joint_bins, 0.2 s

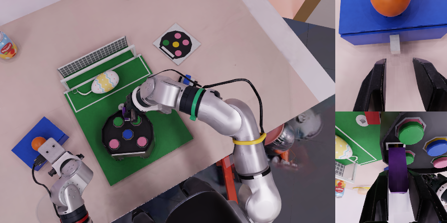R joints -122 -36 115 31 -81 -38 -36, 374 -2 142, 24 48 -84, -90 44 0, 21. L joints -43 36 -4 6 -84 63 69, 381 230 49, 60 29 -75, 32 -94 -10, 30. Camera 93 36 915, 27 -17 -95, -52 -85 0

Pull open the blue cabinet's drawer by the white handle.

126 130 129 135 126 127 121 0 128 128 128 128 128 128 128 85
